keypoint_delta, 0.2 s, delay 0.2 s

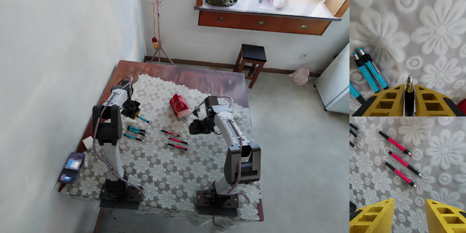R 125 818 474, -39 91 14, 90 35 26, 36. L -209 898 624, 15 98 12, 51 -18 84, 10. Camera 968, 2 82 57, 100 -3 0

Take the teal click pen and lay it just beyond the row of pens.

R498501497498500498506502500 L493529534457510469476499480
